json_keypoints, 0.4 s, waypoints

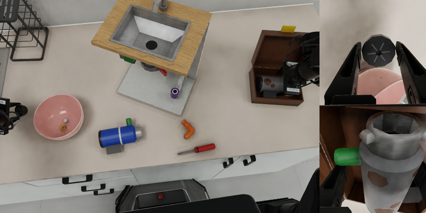R 417 -446 30, 26 4 -97, -95 22 -24, 70. L 415 420 66, 54 -18 -82, 78 -26 57, 38. Camera 54 20 763, 41 -6 -91, -14 -99 0
{"right": {"points": [385.9, -450.6, 145.5, 459.1, -455.4, 40.4, 374.2, -435.7, 18.8]}, "left": {"points": [349.5, 441.7, 164.6, 437.4, 412.9, 82.8, 392.4, 427.6, 49.7]}}

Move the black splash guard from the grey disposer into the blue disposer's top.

{"right": {"points": [381.1, -451.6, 166.0, 453.8, -456.6, 60.6, 369.0, -437.1, 39.3]}, "left": {"points": [349.5, 441.7, 164.5, 433.1, 414.2, 79.6, 396.8, 426.1, 52.8]}}
